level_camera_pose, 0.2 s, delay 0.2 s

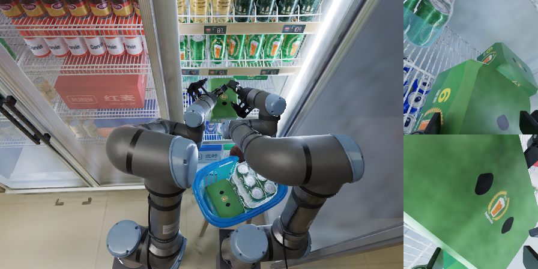R 168 845 793, -40 54 74, -66 -73 17, 88. L 85 844 785, 32 45 83, 74 -67 8, 88. Camera 984, 2 84 54, 100 -2 0
R542711448460554574434427517088 L521711446532545583574433508088

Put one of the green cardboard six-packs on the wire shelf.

R540711452458551575434426513088 L523711450533541585573431504087
